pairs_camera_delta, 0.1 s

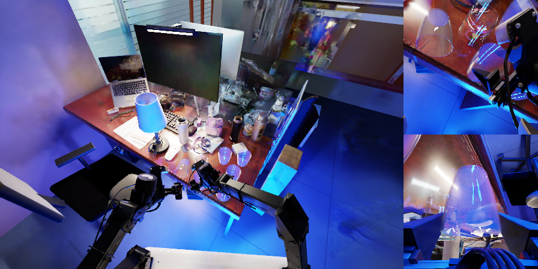R -6 230 849, -35 14 93, -84 40 -37, 73. L -125 218 686, 39 -2 92, 91 -14 -39, 87. Camera 846, 0 -69 -73

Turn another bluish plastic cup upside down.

R: position x=+1 y=-6 z=-8 rotation rx=-0.3 ry=+0.1 rz=+0.3 grip=-23 | L: position x=+1 y=-7 z=-6 rotation rx=+0.1 ry=+0.5 rz=-0.6 grip=+1
